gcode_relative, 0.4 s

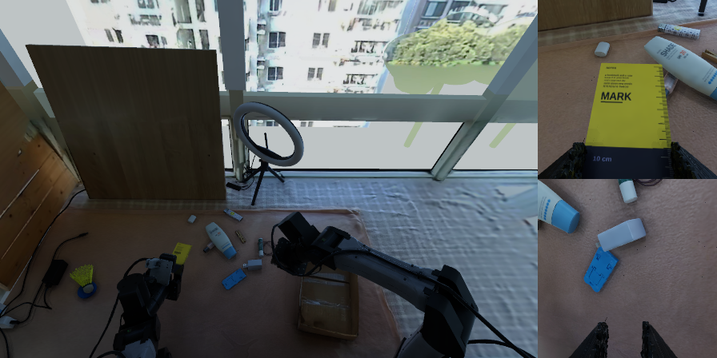R 270 14 149, 23 44 -87, -32 -81 -49, 22. L 270 325 122, 89 -15 -43, -19 -98 -6, 49. Camera -89 73 902, 68 -4 -73, -3 -100 3

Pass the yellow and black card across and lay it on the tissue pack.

T1 G91 G1 X-13.9 Y5.4 Z13.9 A13.0 B-1.6 C6.9 S0.5
T2 G91 G1 X-28.2 Y99.4 Z-6.5 A-1.7 B0.8 C3.6 S44.2
